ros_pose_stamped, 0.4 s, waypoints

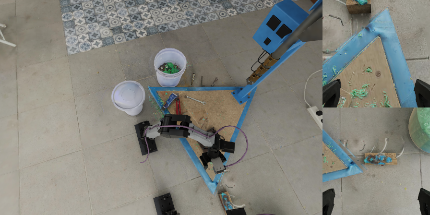R 277 -276 307, 49 -1 -87, -2 -100 0, 90. L 317 -58 65, -8 -61 -79, -100 6 5, 79. Camera 27 7 1054, 11 35 -93, 96 -30 0
right_pose: {position: {x: 0.2765, y: -0.2760, z: 0.3067}, orientation: {x: 0.968, y: -0.011, z: 0.252, w: 0.001}}
right_gripper: {position: 0.0896}
left_pose: {position: {x: 0.3173, y: -0.0578, z: 0.0649}, orientation: {x: 0.655, y: -0.683, z: 0.204, w: 0.252}}
left_gripper: {position: 0.0789}

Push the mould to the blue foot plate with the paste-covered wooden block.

right_pose: {position: {x: 0.2765, y: -0.2760, z: 0.3067}, orientation: {x: 0.968, y: -0.010, z: 0.252, w: 0.001}}
left_pose: {position: {x: 0.3429, y: -0.2304, z: 0.0835}, orientation: {x: 0.618, y: -0.654, z: 0.295, w: 0.322}}
left_gripper: {position: 0.0798}
